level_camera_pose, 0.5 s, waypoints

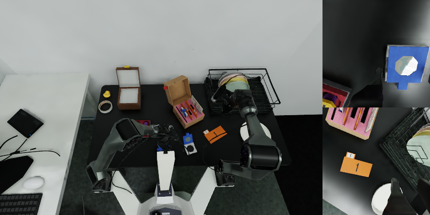R 330 797 490, 6 92 39, 62 -34 71, 29. L -1 1047 358, 0 100 1, 41 1 -91, 71. Camera 1078, -1 86 51, 100 1 0
R582699372506592539562466571029 L500762339500600501541501409071

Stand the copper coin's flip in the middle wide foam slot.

R582699372506592539562466571030 L505758342500600500542500409078
